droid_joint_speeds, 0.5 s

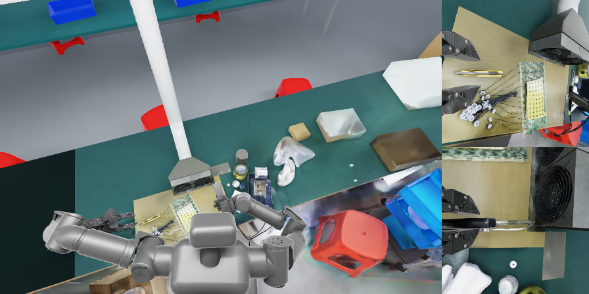R joints -34 -33 61 -114 -101 46 -71, 375 -13 56, 42 18 -89, 40 -91 0, 24. L joints 31 111 -53 -87 60 -57 -24, 230 454 114, 34 -62 -71, -88 -48 0, 43. Camera -86 -45 1424, 52 2 -85, 3 -100 -1

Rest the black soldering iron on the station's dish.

[0.20, -0.05, -0.16, -0.26, -0.15, -0.41, -0.53, 0.93, 0.00, 0.00, 0.00, 0.00, 0.00, 0.00, 0.00, 0.60]
